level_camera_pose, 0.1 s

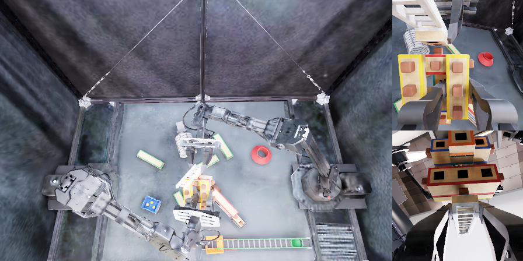R -10 830 212, -11 17 -98, 94 -30 -16, 30. L 16 849 133, 31 54 79, 94 -29 -17, 31. Camera 1056, -2 92 40, 100 2 0
R498707303489517402594470484030 L504712283531554579594471483031

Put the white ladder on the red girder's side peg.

R498708303489517402594470484000 L504712283531554579594471483000
